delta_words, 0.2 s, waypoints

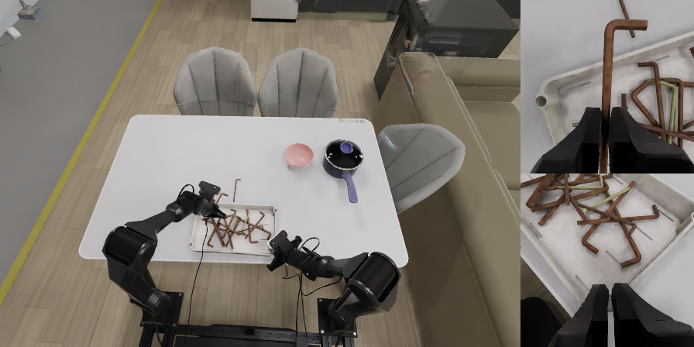R 51 992 341, -48 72 50, 72 0 70, 2. L -185 971 478, 13 94 33, 91 2 -42, 6. Camera 1045, 0 83 56, 100 0 0

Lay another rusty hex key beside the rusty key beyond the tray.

R right 0 tipnear 1 open 1 L right 30 away 30 tipnear 2 ccw 1 close 6
